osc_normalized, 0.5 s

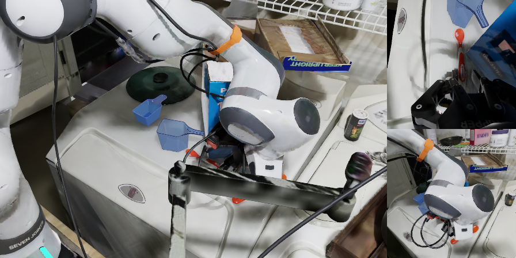R 435 -258 22, 13 55 -83, 99 2 16, 34. Camera -146 -599 706, 61 46 -64, 61 -79 0

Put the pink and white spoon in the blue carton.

[-0.005, 0.000, -0.002, 0.000, 0.000, 0.000, 0.21]
